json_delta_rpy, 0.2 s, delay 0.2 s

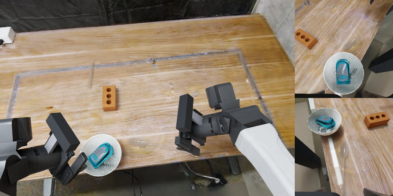R 344 -135 135, 22 67 -71, 95 -31 0, 74. L 314 179 168, 34 -57 -74, -86 -51 0, 74. Camera 151 2 753, 49 -7 -87, -14 -99 0

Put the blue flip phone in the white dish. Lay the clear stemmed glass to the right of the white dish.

{"done": true}
